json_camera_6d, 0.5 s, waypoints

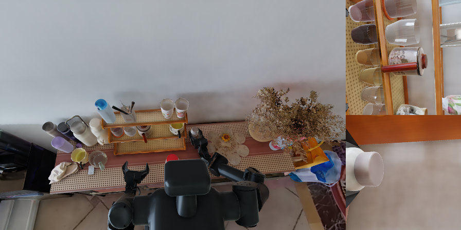R 149 115 1307, -30 -79 53, 95 -26 14, 53. L -203 267 1072, 8 -73 68, 100 10 -1, 107. Camera 1490, 1 -44 -90
{"right": {"position": [0.149, 0.115, 1.307], "rotation": [-0.028, -0.548, -0.836, 0.955, -0.262, 0.140], "gripper": 0.053}, "left": {"position": [-0.203, 0.267, 1.072], "rotation": [0.057, -0.679, -0.732, 0.995, 0.096, -0.012], "gripper": 0.107}}

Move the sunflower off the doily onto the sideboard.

{"right": {"position": [0.148, 0.118, 1.308], "rotation": [-0.021, -0.544, -0.839, 0.954, -0.261, 0.145], "gripper": 0.082}, "left": {"position": [-0.203, 0.267, 1.072], "rotation": [0.057, -0.679, -0.732, 0.995, 0.096, -0.012], "gripper": 0.107}}
